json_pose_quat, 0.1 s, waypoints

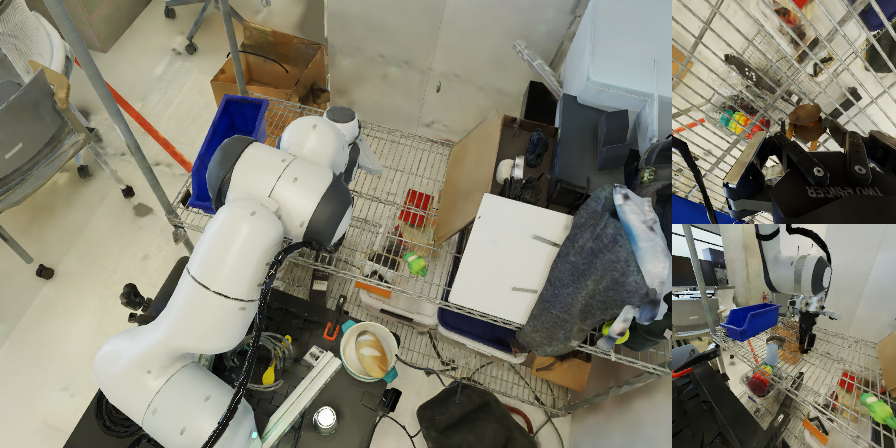R 652 24 -23, -1 0 -100, -67 -74 1, 67. Camera -24 -260 1096, 47 20 -86, 40 -92 0
{"arm": {"position": [0.652, 0.024, -0.023], "rotation": [0.003, 0.933, -0.359, -0.007], "gripper": 0.067}}

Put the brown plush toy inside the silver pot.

{"arm": {"position": [0.656, 0.024, -0.026], "rotation": [0.004, 0.930, -0.367, -0.006], "gripper": 0.016}}
